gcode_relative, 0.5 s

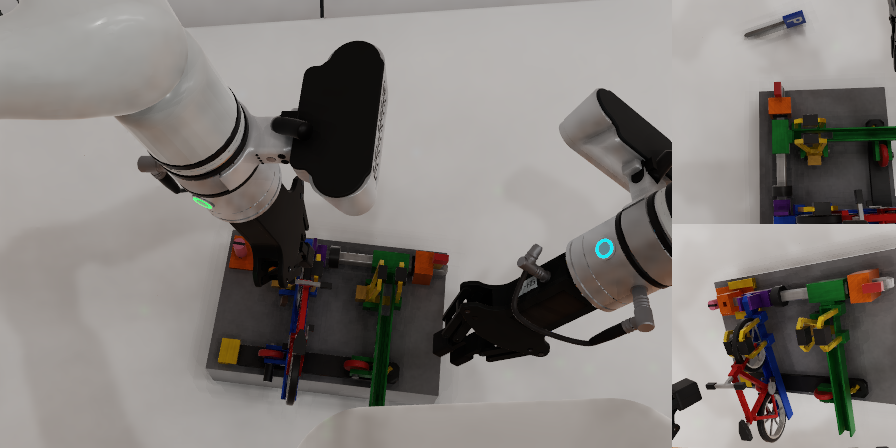R 245 -79 160, -9 61 -79, -33 -76 -56, 13. L 326 39 187, 1 -24 -97, -97 22 -7, 0. Camera 87 33 753, 42 -4 -91, -10 -100 0

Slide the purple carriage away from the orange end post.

T1 G91 G1 X0.2 Y0.5 Z0.2 A0.1 B-0.1 C0.1 S11.3
T2 G91 G1 X42.3 Y15.1 Z-51.9 A2.0 B2.6 C-0.4 S0.0
